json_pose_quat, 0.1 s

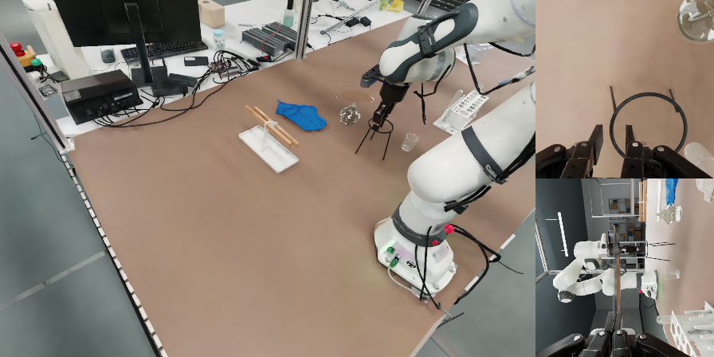R 384 -338 240, -26 97 0, 0 0 -100, 3. L 303 296 146, 0 0 -100, 20 -98 0, 26. Camera -54 1136 774, 47 -45 -76, -63 -77 7
{"right": {"position": [0.384, -0.338, 0.240], "rotation": [0.701, -0.701, -0.091, 0.093], "gripper": 0.003}, "left": {"position": [0.303, 0.296, 0.146], "rotation": [0.000, -0.995, -0.099, 0.000], "gripper": 0.026}}

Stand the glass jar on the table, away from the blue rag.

{"right": {"gripper": 0.000}, "left": {"position": [0.331, 0.277, 0.173], "rotation": [-0.001, -0.995, -0.099, 0.000], "gripper": 0.033}}
